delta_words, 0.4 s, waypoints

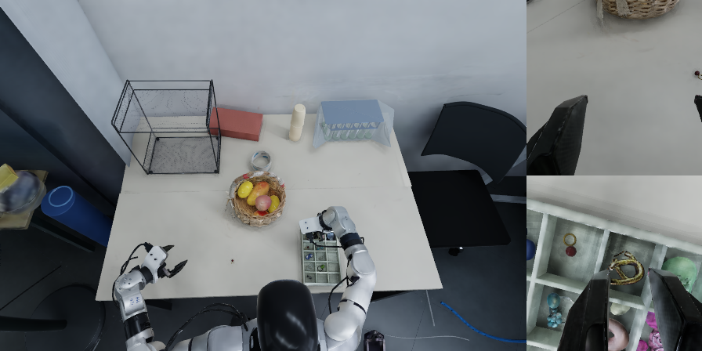R 187 1024 314, -37 93 -9, -21 1 98, 22. L -257 912 215, 58 50 64, 74 -1 -67, 63. Camera 1056, 1 88 48, 100 -1 0

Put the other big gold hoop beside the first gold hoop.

R up 1 away 1 tipaway 0 open 15 L right 0 tipaway 0 open 1
